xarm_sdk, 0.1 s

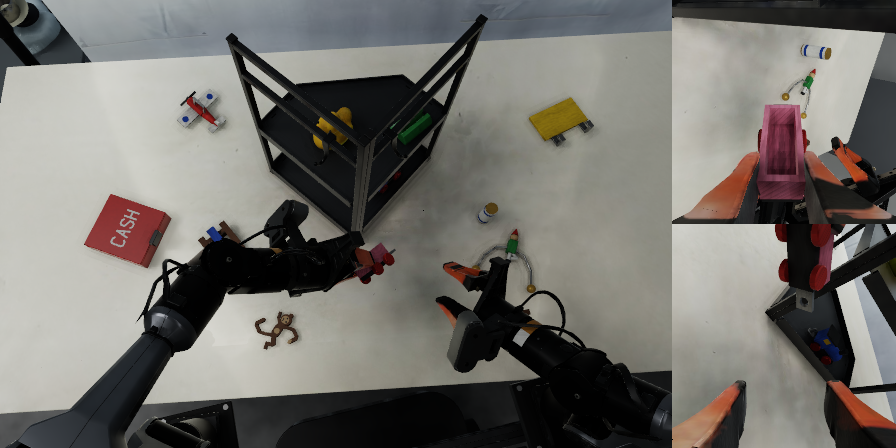R 199 -121 143, 66 51 -55, 71 -20 67, 52. L 238 16 176, 14 -77 -63, 23 -59 77, 27. Camera 73 59 874, 31 -2 -95, -8 -100 -1
right.set_servo_cartesian([199.1, -120.7, 143.5, 129.3, -30.0, 105.5])
right.set_gripper_position(447)
left.set_servo_cartesian([238.3, 16.2, 176.0, 129.1, 5.6, 14.8])
left.set_gripper_position(228)

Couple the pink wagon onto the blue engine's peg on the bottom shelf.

right.set_servo_cartesian([194.3, -138.9, 126.7, 141.0, -25.0, 102.0])
right.set_gripper_position(404)
left.set_servo_cartesian([245.9, 40.8, 162.5, 134.7, -6.5, 14.6])
left.set_gripper_position(168)
